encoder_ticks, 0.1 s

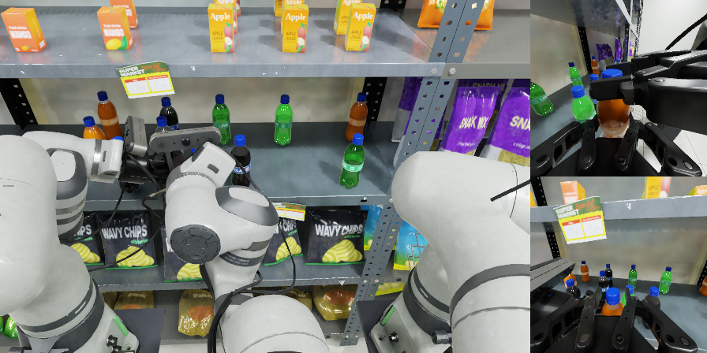R joints -23 -90 111 -148 40 181 67, 353 140 211, 97 14 -18, 15 -99 0, 50. L joints -72 -79 123 -166 46 164 79, 352 133 127, 21 -90 -37, -97 -23 1, 55. Camera -328 13 690, 76 -5 -64, -5 -100 2
1791,1021,3316,368,2502,4109,2814,50,1231,1152,3444,160,2568,3913,2944,55

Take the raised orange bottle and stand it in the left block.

1825,1016,3318,357,2504,4086,2822,50,1231,1152,3444,160,2568,3913,2944,16
